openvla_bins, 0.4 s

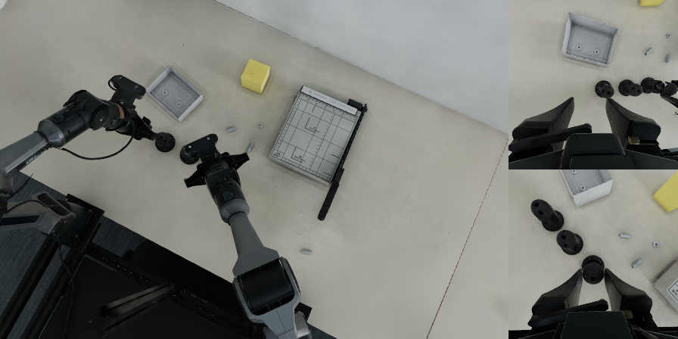R -102 -14 1058, -16 -19 97, 91 -41 8, 35. L -290 -115 1024, 15 1 99, 86 49 -13, 52. Camera 1101, 0 -19 -98

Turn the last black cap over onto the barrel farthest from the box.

128 130 130 128 128 128 57 128 128 128 128 128 128 132
